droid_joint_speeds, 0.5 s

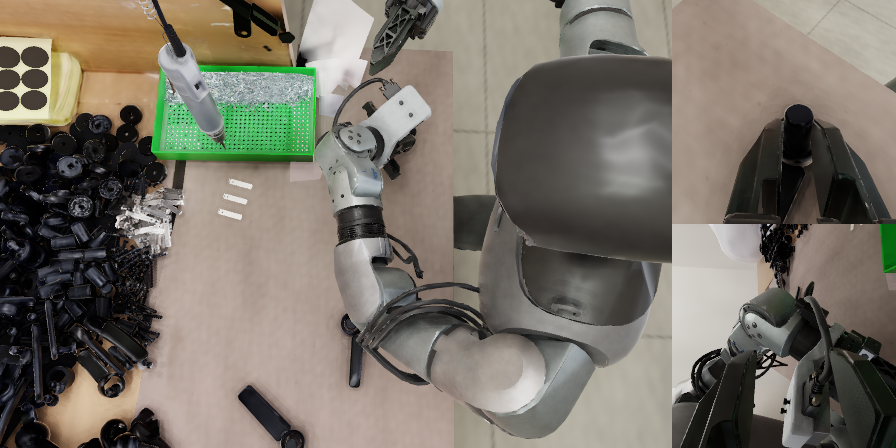R joints -27 -74 13 24 83 74 76, 225 -198 161, 28 93 -22, 1 -23 -97, 39. L joints -64 -3 -61 33 -1 16 -65, 160 -174 32, -44 -59 -68, -79 61 -3, 15. Camera 167 162 756, 7 -23 -97, -95 -30 0

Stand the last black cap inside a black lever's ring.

[0.00, 0.00, 0.00, 0.00, 0.00, 0.00, 0.00, 0.52, 0.06, -0.08, 0.17, 0.70, -0.15, -0.80, -0.12, 1.00]
